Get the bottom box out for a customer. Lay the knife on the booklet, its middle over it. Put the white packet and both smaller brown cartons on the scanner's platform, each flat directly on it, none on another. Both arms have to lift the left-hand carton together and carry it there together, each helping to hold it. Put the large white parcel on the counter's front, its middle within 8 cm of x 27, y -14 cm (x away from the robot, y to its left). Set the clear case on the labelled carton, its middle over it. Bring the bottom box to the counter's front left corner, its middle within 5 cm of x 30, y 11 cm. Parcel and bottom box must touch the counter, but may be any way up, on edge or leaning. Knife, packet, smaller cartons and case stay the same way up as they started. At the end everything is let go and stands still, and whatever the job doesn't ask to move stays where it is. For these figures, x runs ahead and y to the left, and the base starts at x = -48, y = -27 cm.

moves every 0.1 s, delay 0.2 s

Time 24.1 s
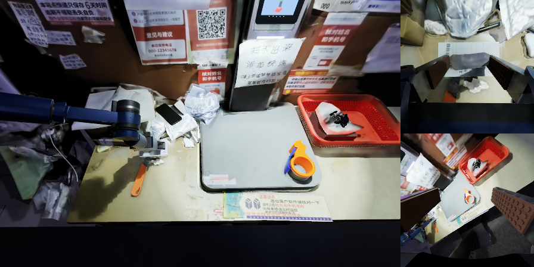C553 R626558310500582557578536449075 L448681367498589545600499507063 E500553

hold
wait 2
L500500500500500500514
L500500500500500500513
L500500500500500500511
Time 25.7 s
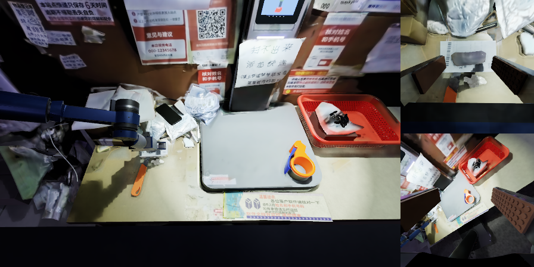C553 R626558310500582557578536449075 L448679365498589545600499507074 E500553

L500493498
hold
hold
hold
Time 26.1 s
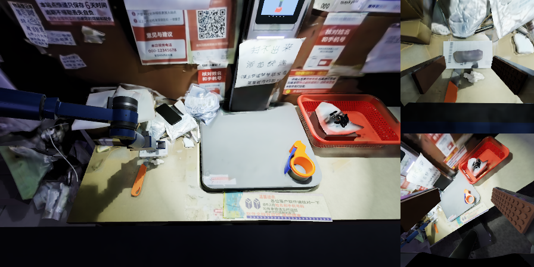C553 R626558310500582557578536449075 L448675363498589545600499507074 E500553

L496505491499502500500
L485515470499507501500
L475521447498511502500
L475520433497513501500
L480513436498512499500
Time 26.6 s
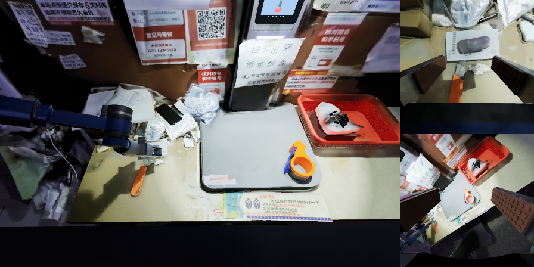C553 R626558310500582557578536449075 L444678354500590544600500500074 E500553

L488506456498507499500
L495502483
L499501497
hold
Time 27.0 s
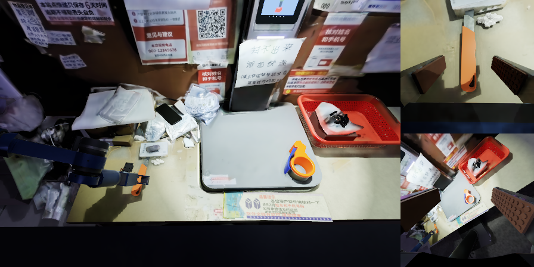C553 R626558310500582557578536449075 L437683332507591541599499486074 E500553

hold
hold
L500501502500501500477
L500503504500500500477
L500503503500500500484
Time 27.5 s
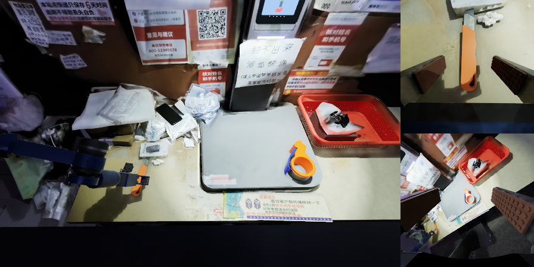C553 R626558310500582557578536449075 L438683332507591541599499485071 E500553

L501502501
L500503502
L500503503
L500502502
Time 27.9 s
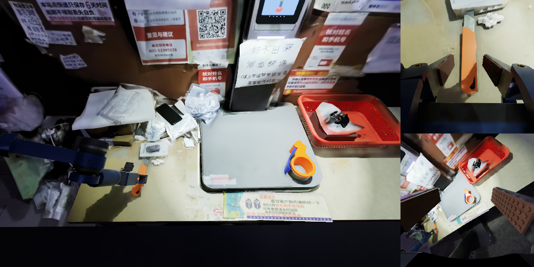C553 R626558310500582557578536449075 L437683333507591541599499485050 E500553

L500502501
L500503501
L500503501
L501502501
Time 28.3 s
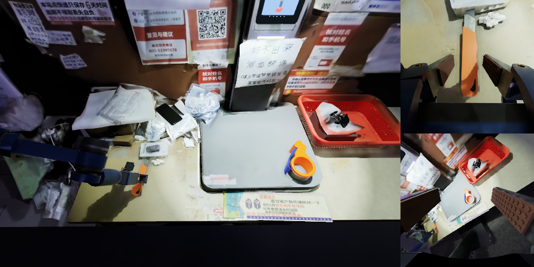C553 R626558310500582557578536449075 L437685334507591541599499485050 E500553

L501502501
L500502501
L500502501
L500502501
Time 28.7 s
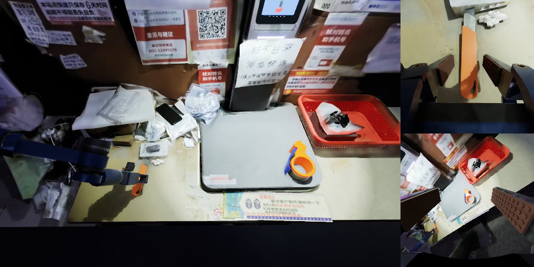C553 R626558310500582557578536449075 L438686335507591541599499485050 E500553

L500502501
L500502501
L500503501
L501503501
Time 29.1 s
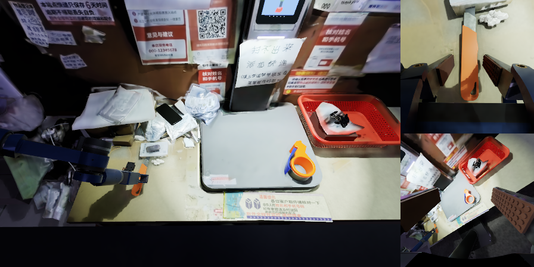C553 R626558310500582557578536449075 L438686335507591541599499485050 E500553

L501502501
hold
hold
hold
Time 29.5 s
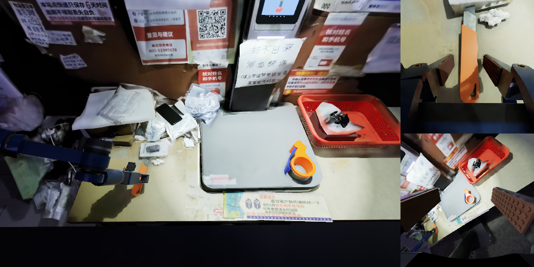C553 R626558310500582557578536449075 L438688336507591541599499485050 E500553

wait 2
L500500500500500500495
L499500500500500500495
L500500500500500500489
L500500500500500500489
L500500500500500500489
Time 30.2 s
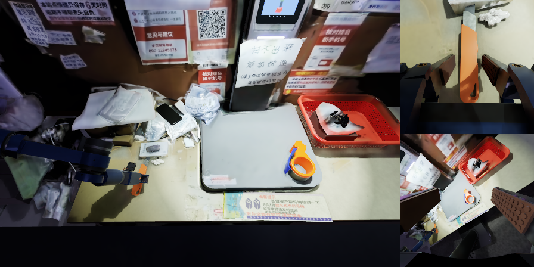C553 R626558310500582557578536449075 L438688335507591541599499485045 E500553

L500500500500500500489
L500500500500500500489
L500500500500500500489
L500500500500500500495
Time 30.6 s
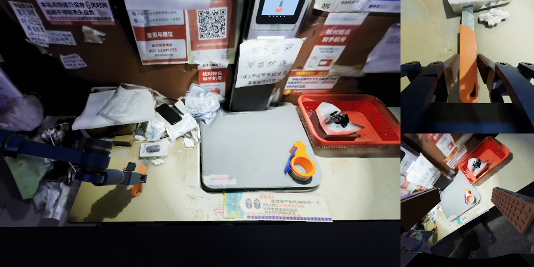C553 R626558310500582557578536449075 L438688335507591541599499485030 E500553

L500500500500500500495
L500500500500500500495
L499500500500500500505
hold
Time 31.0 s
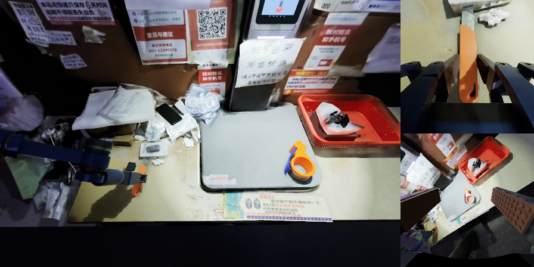C553 R626558310500582557578536449075 L438688335507591541599499485029 E500553

hold
L500495499
L500489499
L500486499
L500486499
L500490500
L500490500
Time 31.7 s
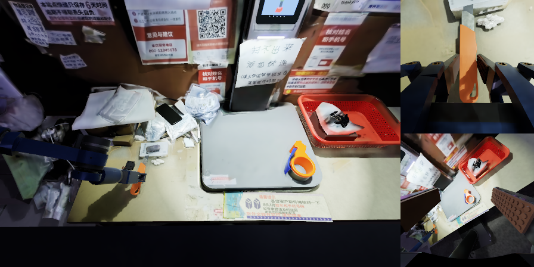C553 R626558310500582557578536449075 L438684335507591541599499485029 E500553

L500487499
L500486499
L500486499
L500490499
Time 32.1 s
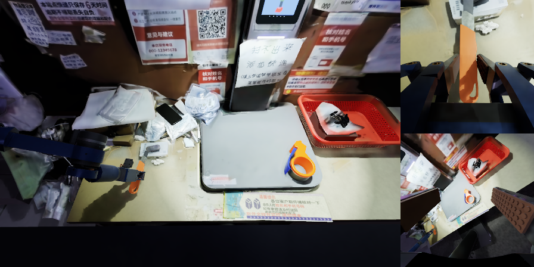C553 R626558310500582557578536449075 L438679334507591541599499485029 E500553

L500496500
hold
hold
hold
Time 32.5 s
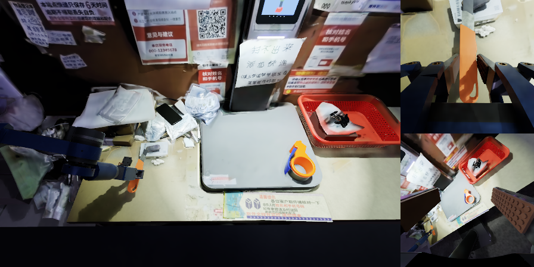C553 R626558310500582557578536449075 L438675334507591541599499485029 E500553

L521494497500504499500
L565480487500515499500
L593470474500524500500
L575474474501520500500
L532488488501508499500
L507498498
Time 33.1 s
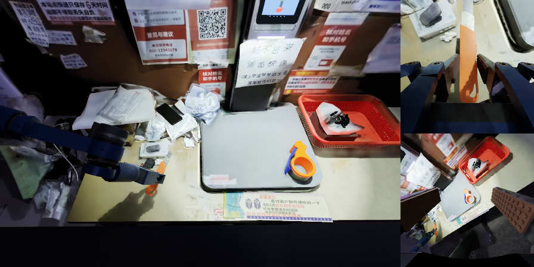C553 R626558310500582557578536449075 L464667327517591538592499462030 E500553

hold
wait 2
L504501500500501501500
L518505500499505501500
L535510498499510501500
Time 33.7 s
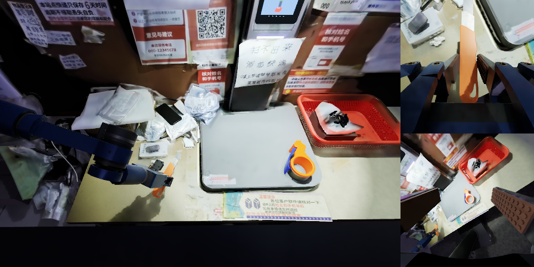C553 R626558310500582557578536449075 L469665325519591538591499458030 E500553

L550513495499513501500
L563515490498516500500
L571515487499517500500
L576513480499518500500
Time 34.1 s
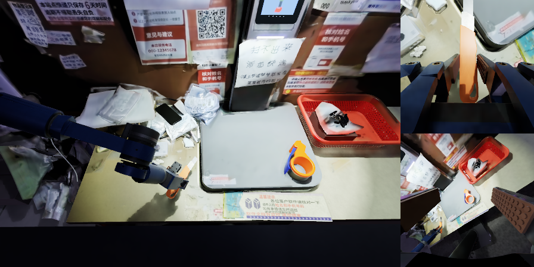C553 R626558310500582557578536449075 L486670324523592533583500444030 E500553

L577510473499519500500
L574507471501518499500
L567504469501516498500
L555502470500514499500
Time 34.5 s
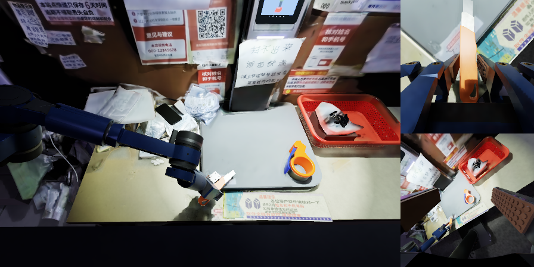C553 R626558310500582557578536449075 L518675316531592525564499423030 E500553

L540500476500510499500
L523500485501505499500
L509500494
L502500498
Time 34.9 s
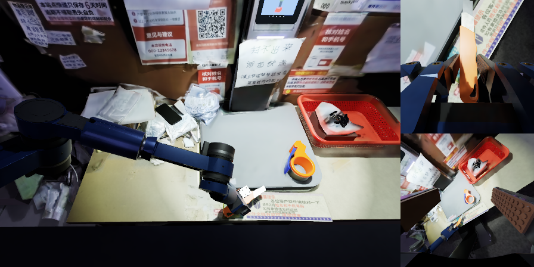C553 R626558310500582557578536449075 L539676305537591519548499412030 E500553

hold
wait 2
L500504500
L500508500
L500508499
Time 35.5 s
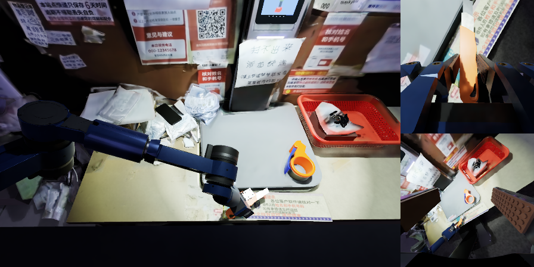C553 R626558310500582557578536449075 L541676304537591519548499412030 E500553

L500507499
L500507500
L500507500
L500506499
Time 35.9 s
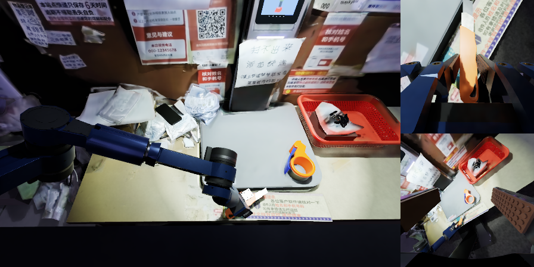C553 R626558310500582557578536449075 L540679305537591519548499412030 E500553

L500505499
L500504500
L499504500
L500504500
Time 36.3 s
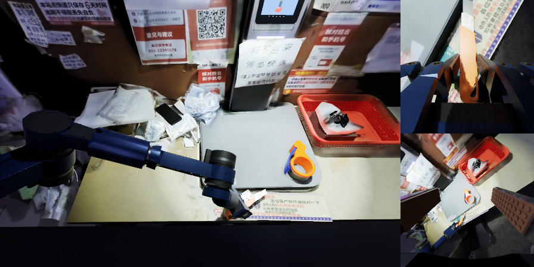C553 R626558310500582557578536449075 L540681305537591519548499412030 E500553

L500504500
L500503499
L500502499
L500502500
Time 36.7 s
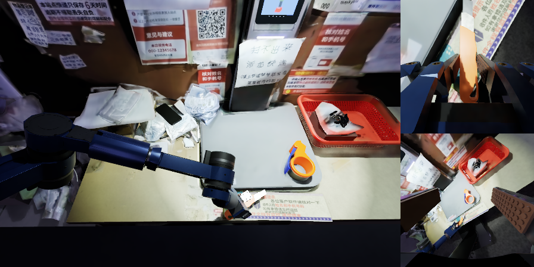C553 R626558310500582557578536449075 L540683305537591519548499412030 E500553

L500502500
L500503500
L500503500
L500502500
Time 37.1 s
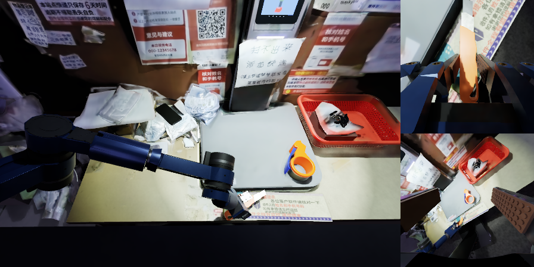C553 R626558310500582557578536449075 L540684305537591519548499412030 E500553

L500502500
L500502499
L500502500
L500502500
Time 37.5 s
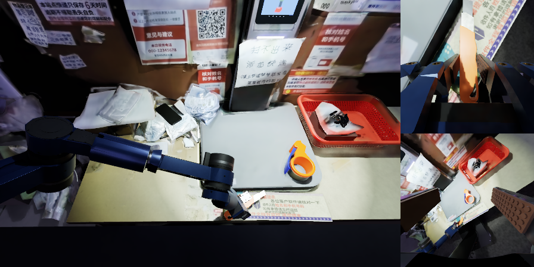C553 R626558310500582557578536449075 L540685305537591519548499412030 E500553

L500503500
L500502500
hold
hold
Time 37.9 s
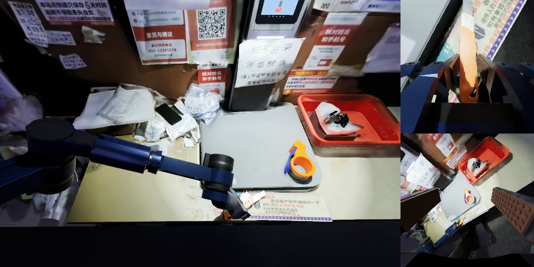C553 R626558310500582557578536449075 L540686305537591519548499412030 E500553

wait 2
L500500500500500500514
L500500500500500500513
L500500499500500500510
hold
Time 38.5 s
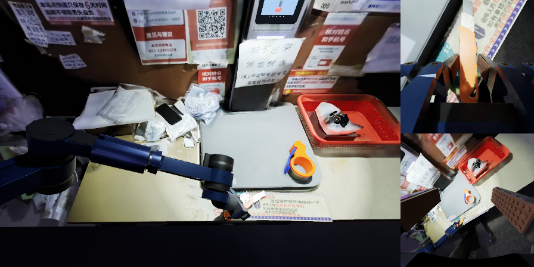C553 R626558310500582557578536449075 L540686305537591519548499412036 E500553

hold
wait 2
L498495499
L496490498
L495487497
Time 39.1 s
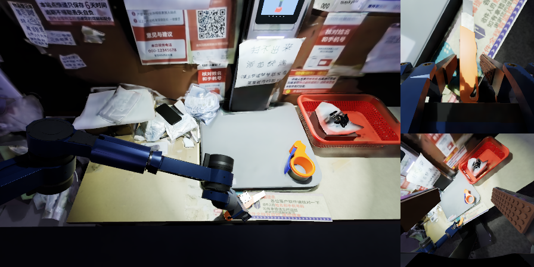C553 R626558310500582557578536449075 L540686305537591519548499412041 E500553

L495489498
L496490499
L495488498
L495487498
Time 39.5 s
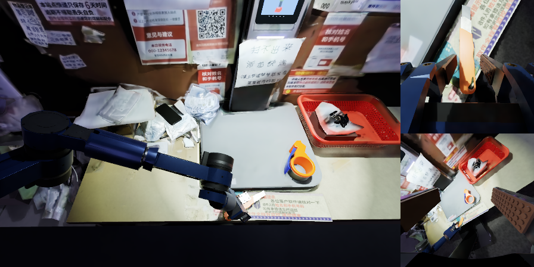C553 R626558310500582557578536449075 L539681303538591519547499412041 E500553

L496490499
L498495500
hold
hold
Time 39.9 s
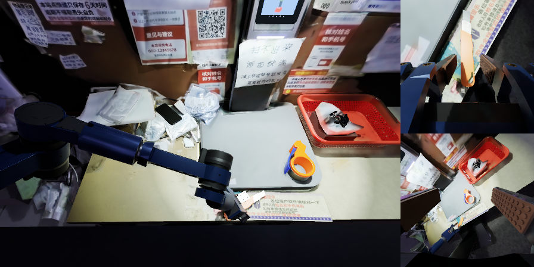C553 R626558310500582557578536449075 L537677302538591519547499412041 E500553

hold
L499500500499499499500
L497501502496496498500
L495501505493491497500
L493500509490486495500
